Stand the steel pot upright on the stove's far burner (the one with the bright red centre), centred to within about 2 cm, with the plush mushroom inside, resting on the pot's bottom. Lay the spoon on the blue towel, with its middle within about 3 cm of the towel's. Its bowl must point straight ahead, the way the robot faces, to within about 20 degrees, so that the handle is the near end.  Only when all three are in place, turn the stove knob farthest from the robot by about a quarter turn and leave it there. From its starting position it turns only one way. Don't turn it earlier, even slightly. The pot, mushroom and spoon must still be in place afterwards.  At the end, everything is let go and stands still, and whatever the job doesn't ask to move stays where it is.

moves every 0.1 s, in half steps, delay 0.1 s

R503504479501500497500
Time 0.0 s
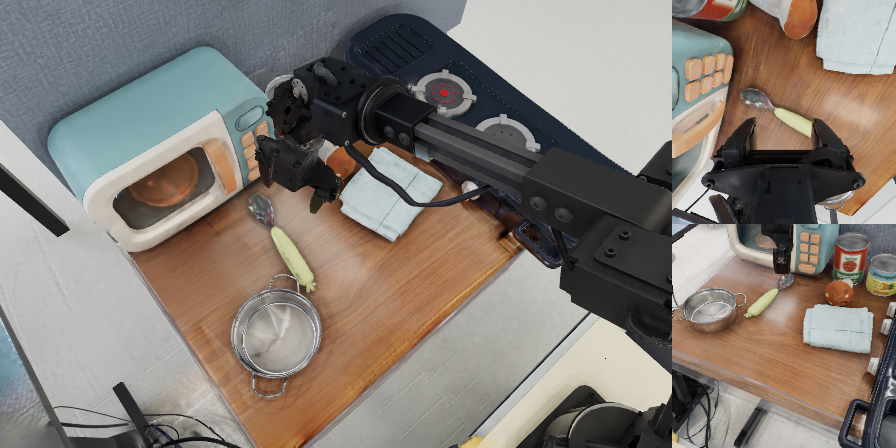C562 R486614319483599499586514450056

R508508465500500496500
R510512445501498493474
R508510437503498492474
R508508437501498493486
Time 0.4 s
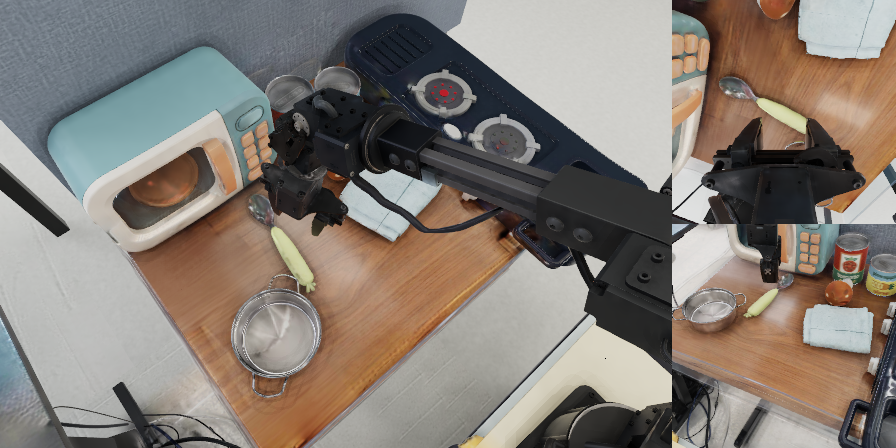C562 R489617310488599497586509451038

R508510437501498493500
R507512435501498493500
R507512433501496493500
R505508438503496492500
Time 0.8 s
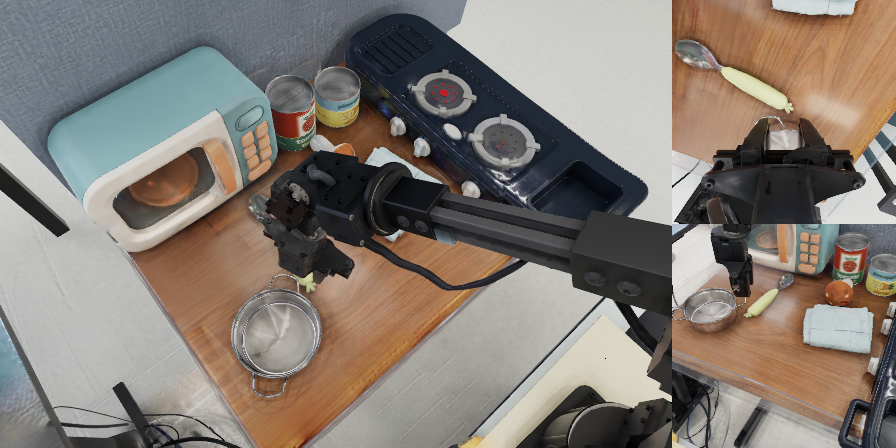C562 R491620296493600497587504452031

R504506447502496495500
R500504458503498497500
R502504466502498495500
R502506475
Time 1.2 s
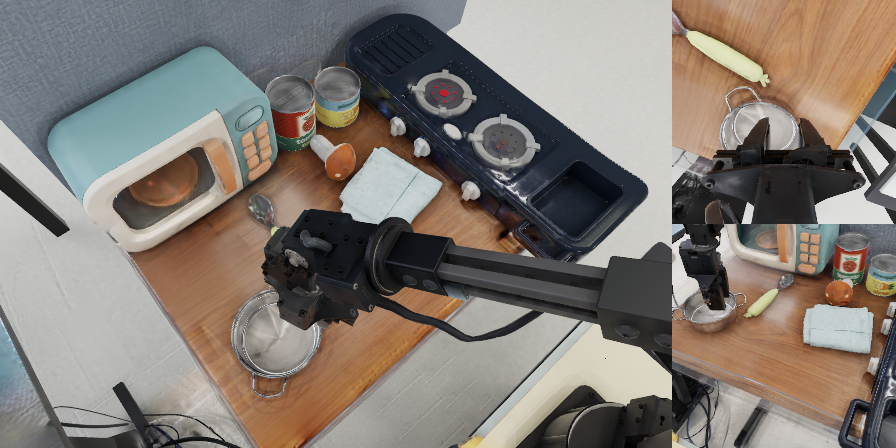C562 R492621285498600498588501453031

R501504482
R501502488
R502500490501500497500
R500502491
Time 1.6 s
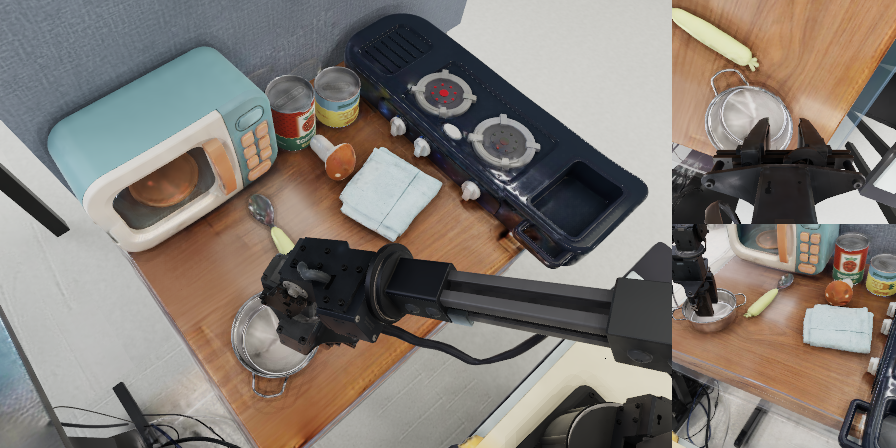C562 R492622281499600498589499455031

R500502491
R503502492
R502500495501502497500
hold
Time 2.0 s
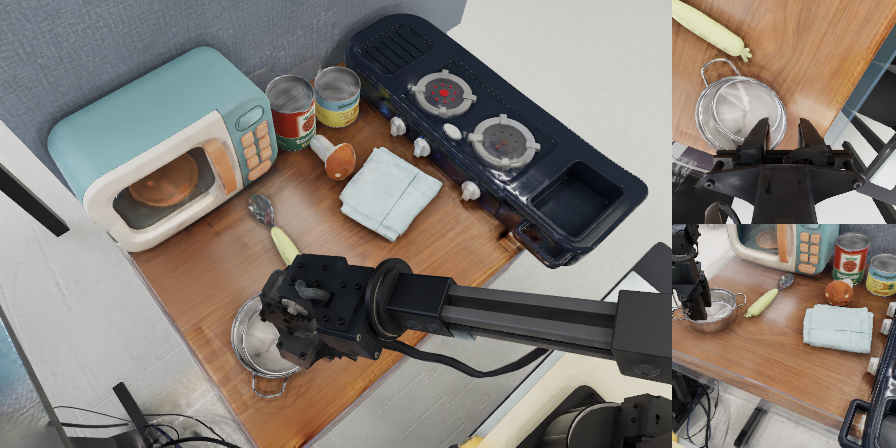C562 R492623277501600498589498455031

R500500504
R499500507
R499500507
R500500509
R500500509
R501500506
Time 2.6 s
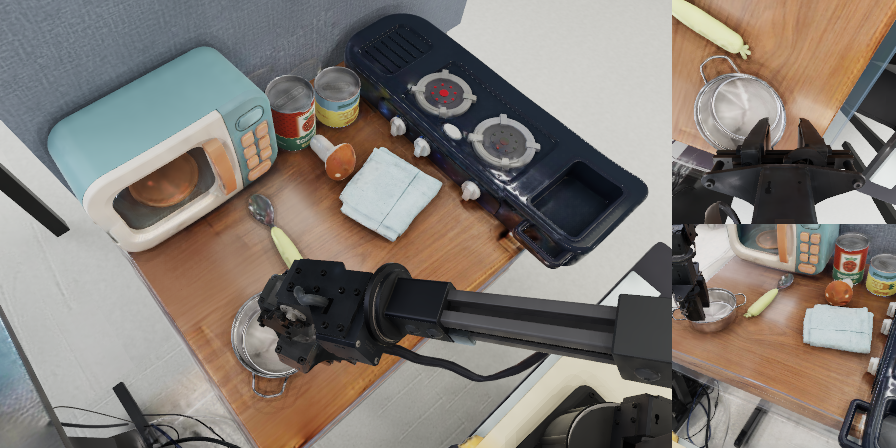C562 R492623277501600498589498455031

R501500506
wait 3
R503518505
R506536508
R503544507
R506552504
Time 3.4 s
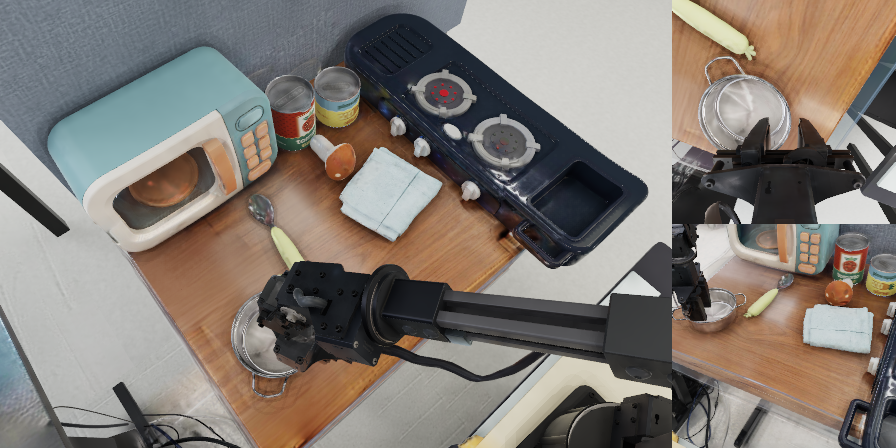C562 R491625278499600499589501455031

R505542502
R505530502
R504518500500498500469
R504508500500498500469
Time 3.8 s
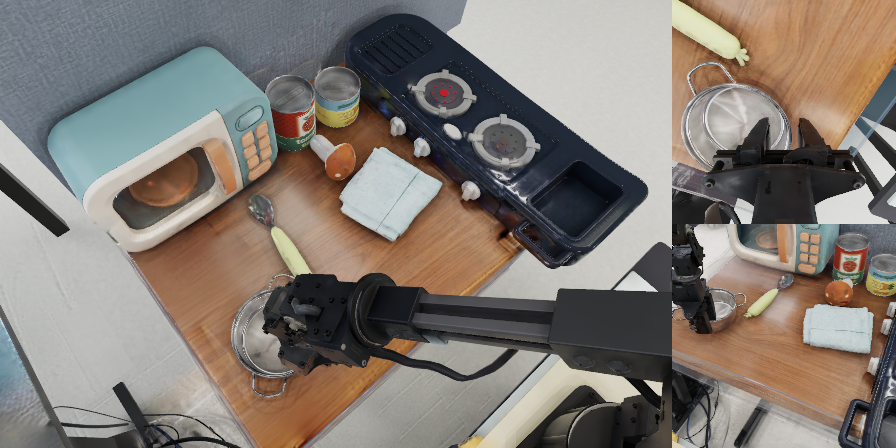C562 R492632278499600499589500455024

R503504501500498500483
R504504500499500498491
R504504500499500498491
R504504500499500498491
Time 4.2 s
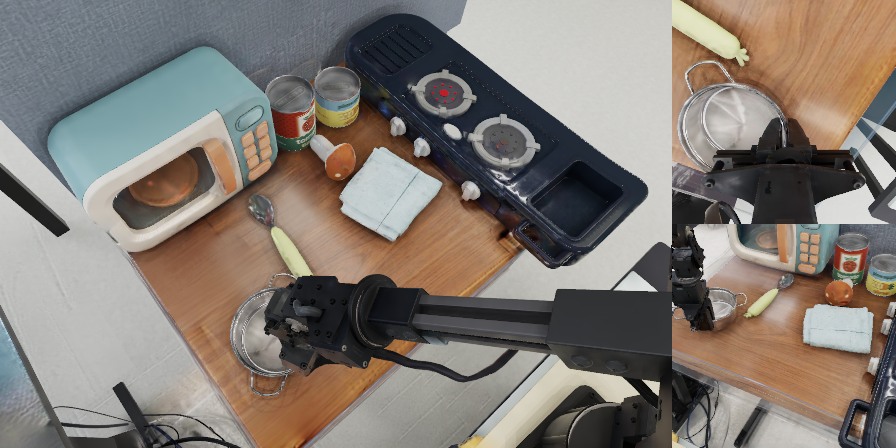C562 R492632278499600500589501455010

R503486501
R503470501
R504452500
R504438498
R502442499
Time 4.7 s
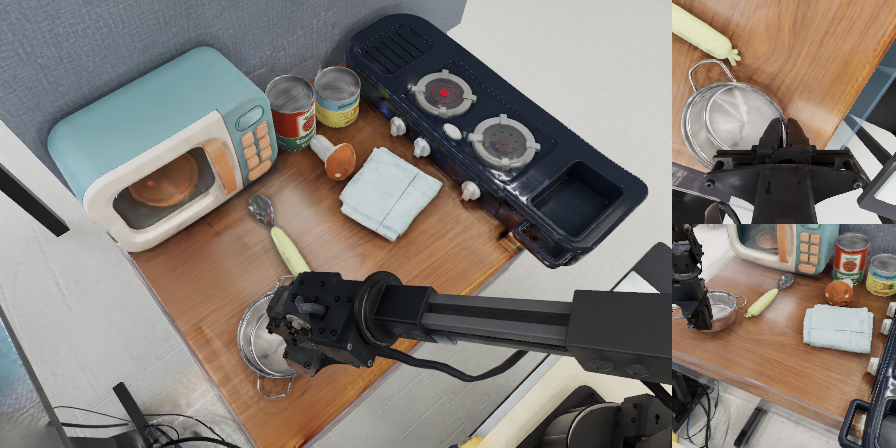C562 R494629277504600498589496455009

R501450502
R496468502
R493482503
R495488503
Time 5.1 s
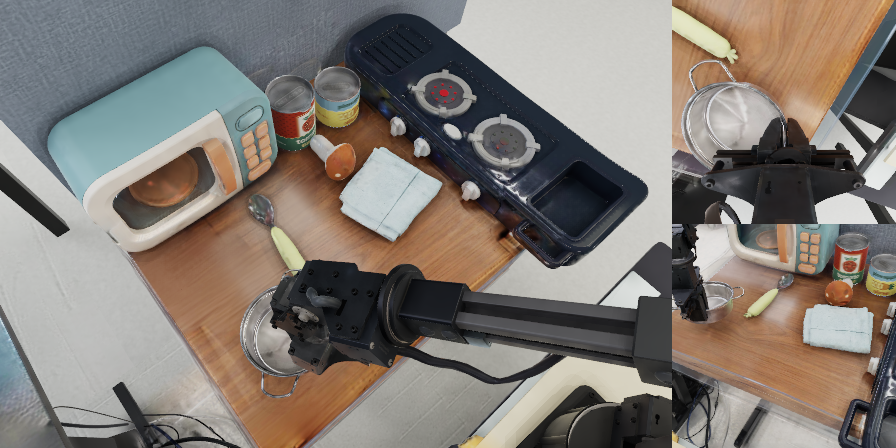C562 R496623276504600497590495456009

R495490503
R493490503
R495492503
R498496501
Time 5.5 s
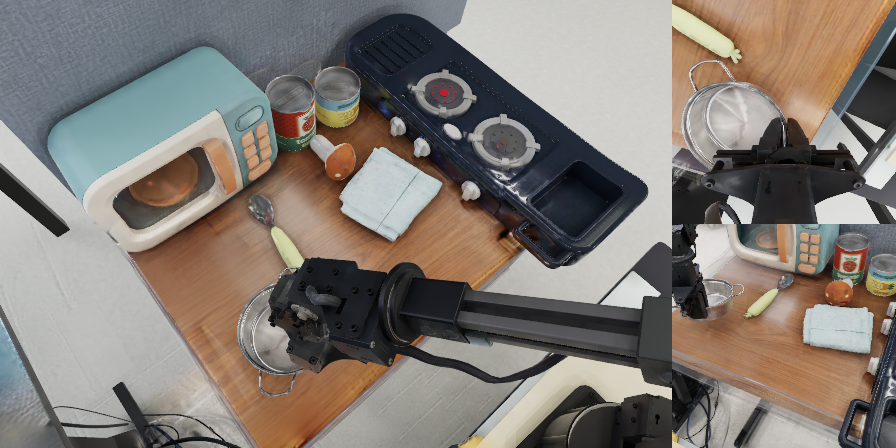C562 R495622277503600498590497456009

hold
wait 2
R511498519500510500492
R520496539500520500492
R532496560503528501492
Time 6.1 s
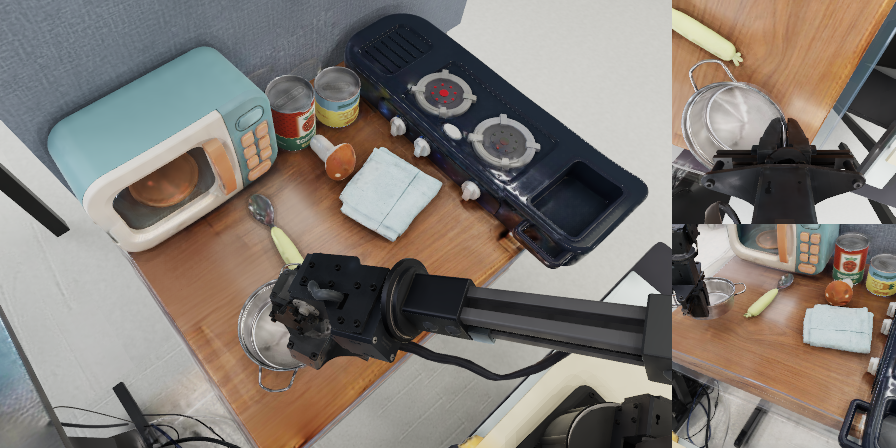C562 R495621277503600498589497455009

R538494568503532501492
R532494556503528501492
R533496557503530501492
R536496563500532500492
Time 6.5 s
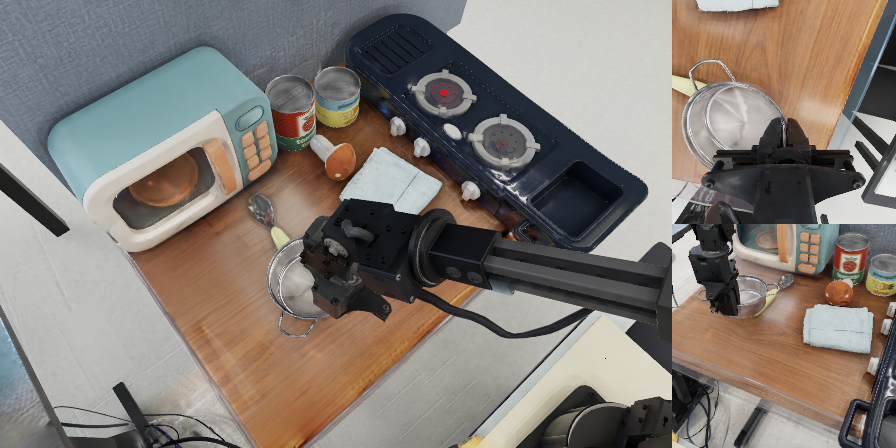C562 R501620289502600499580498440009

R530496556500528500492
R533498557502528499492
R537498562502532499492
R532498556501528502492
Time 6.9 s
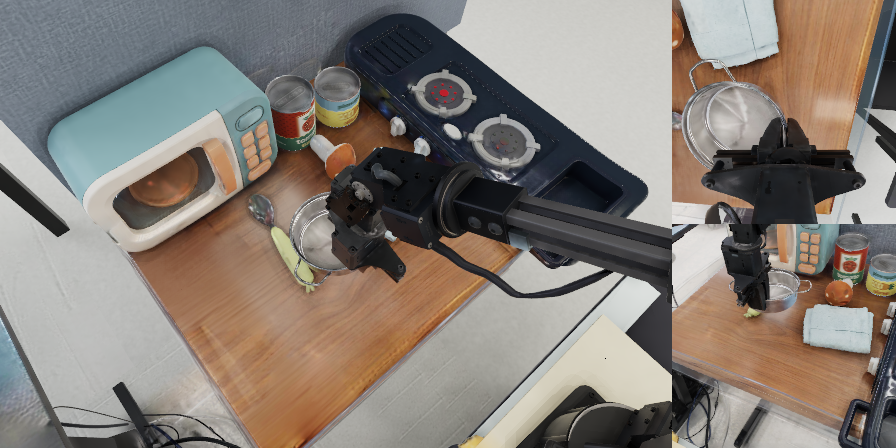C562 R506617301500600502566501425009

R535502557500528500492
R537502560500530500492
R533502553500528500492
R536502554500528500492
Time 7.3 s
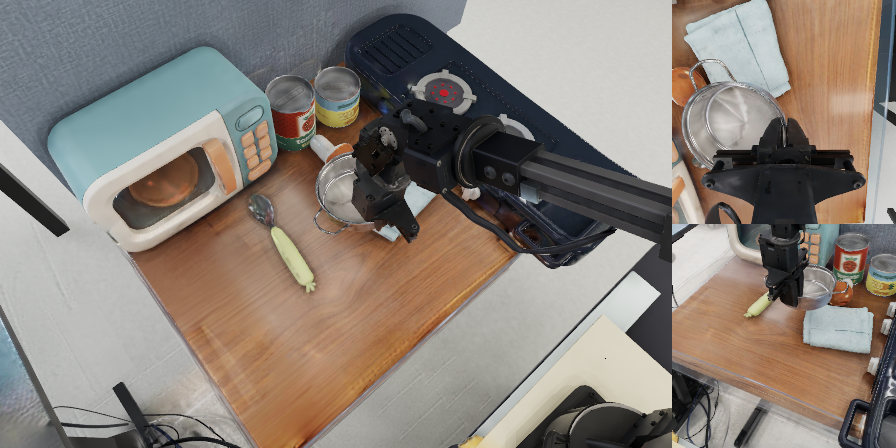C562 R512616312499600504551503414009

R539502561500530500492
R535504552499528498492
R536504554500528500492
R537502560500530500492
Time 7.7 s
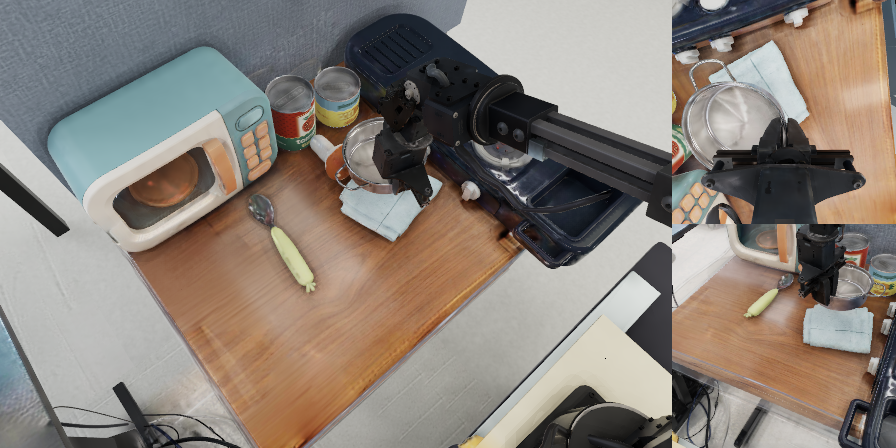C562 R517615322500600505537505407009

R533504553500528500492
R535506552498528501492
R538504558498532501492
R533506547500526500492
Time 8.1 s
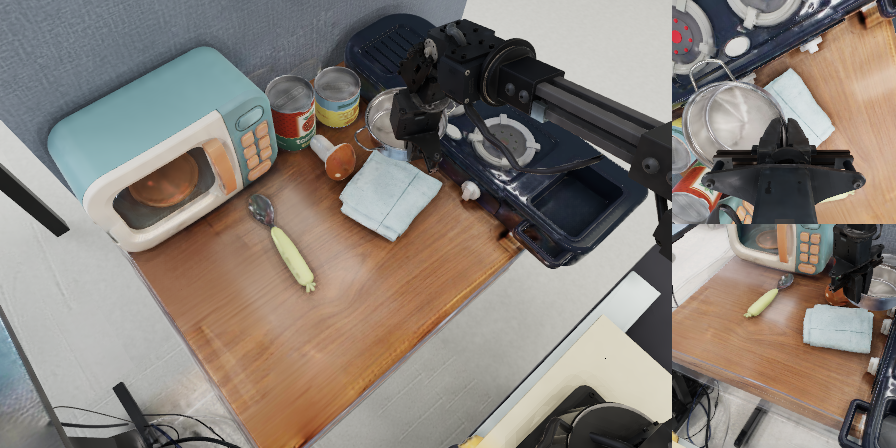C562 R522614332500600506520506402009

R534508546500524500492
R537506556500528500492
R535506552501524502492
R535512548499524503492
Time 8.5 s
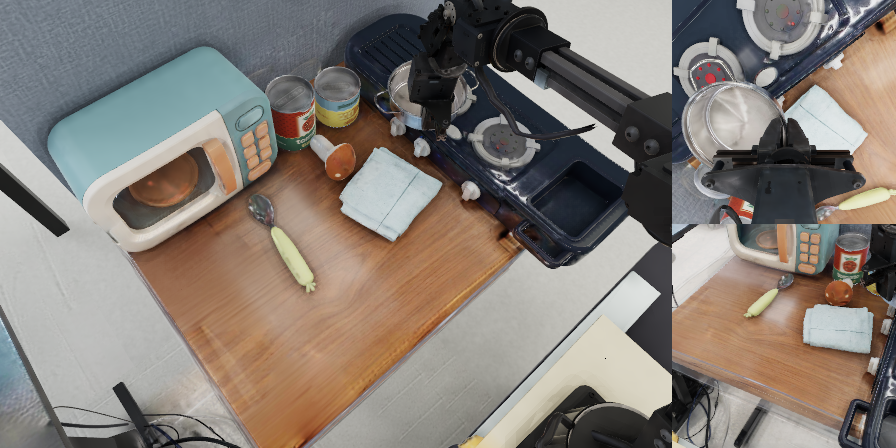C562 R529613344500600508500508400009

R534512546498526501492
R530512541498524501492
R521514528498516501492
R513524514498508501492
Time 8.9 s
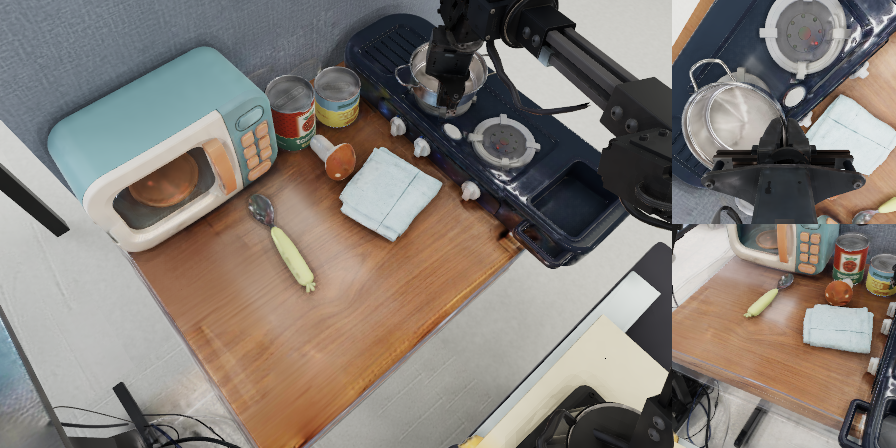C562 R534613353500600508485508401009

R508530507
R505528506500504500492
R504526505
R503522503
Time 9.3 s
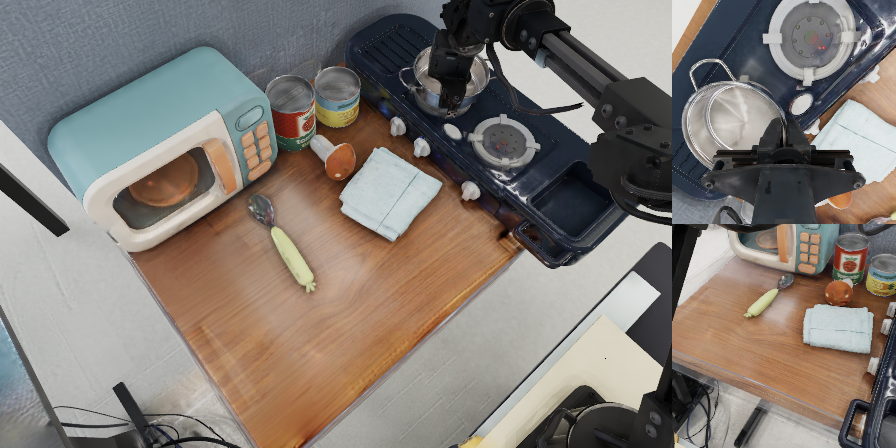C562 R535616354501600507483507402009

R503524503
R503526501
R504526498
R502520499
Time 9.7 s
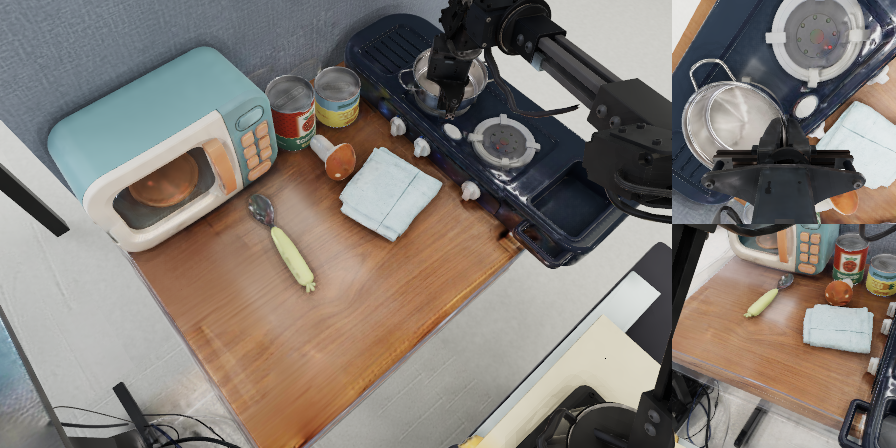C562 R536619356501600509482509402009

R502512499498502501517
R501512497498502501517
R502510499498502501513
R502510499
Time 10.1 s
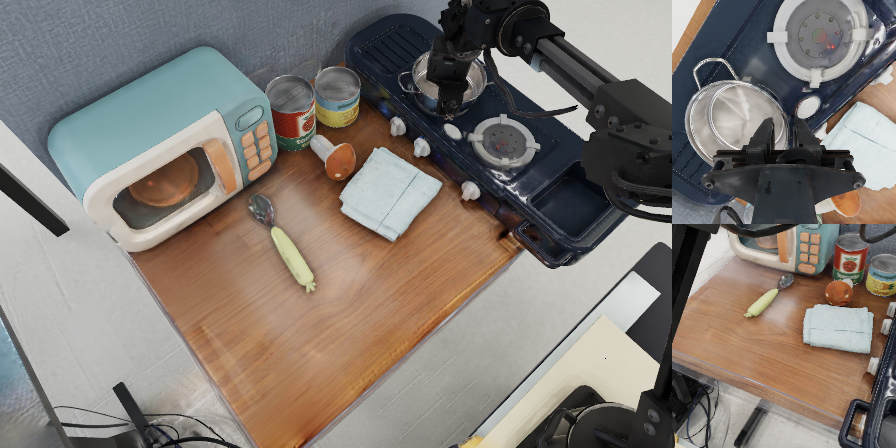C562 R536619356500600509482509402023

R503510497
R501508497
R499508498
R500506500
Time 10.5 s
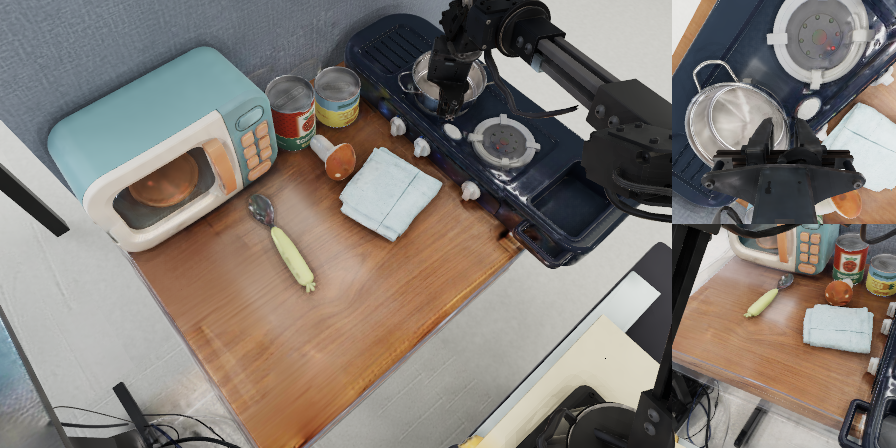C562 R536620356501600509482509402024

hold
hold
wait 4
R497478499
R497456499
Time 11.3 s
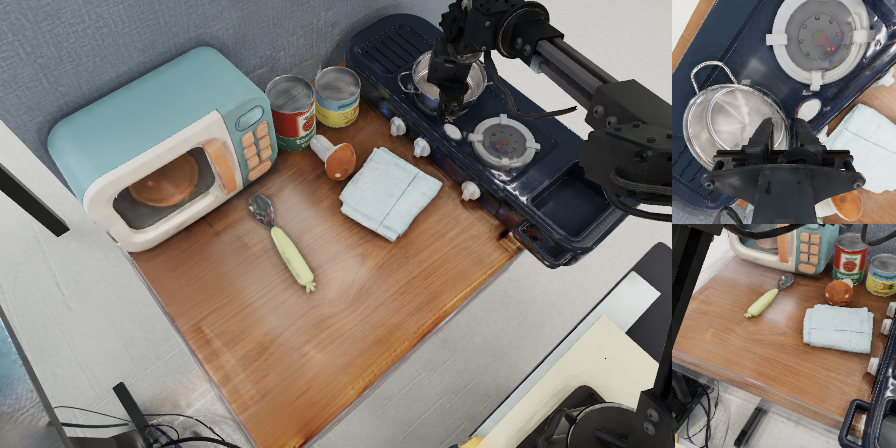C562 R536620356501600508481508402024

R472438496503512505500
R445430490504522509500
R428434487507520510520
R417450483508518512520
